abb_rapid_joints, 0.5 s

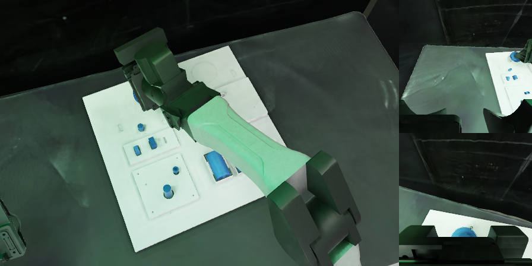R joints 21 136 113 -13 3 3, 592 -28 76, 78 25 -57, 29 -96 -2, 29. L joints 1 72 72 -41 0 0, 340 254 222, 76 1 -65, 1 -100 0, 73. Camera 157 -8 767, 40 -13 -91, -31 -95 0
T_ROB_R: MoveAbsJ [21.1,135.5,113.2,-12.7,3.1,3.1], vmax, fine, tool0;
T_ROB_R: g_MoveTo 29.3;
T_ROB_L: MoveAbsJ [0.8,72.4,72.0,-40.6,0.0,-0.1], vmax, fine, tool0;
T_ROB_L: g_MoveTo 73.1;

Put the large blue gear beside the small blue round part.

T_ROB_R: MoveAbsJ [20.7,139.4,113.4,-12.3,2.8,2.5], vmax, fine, tool0;
T_ROB_R: g_MoveTo 0.0;
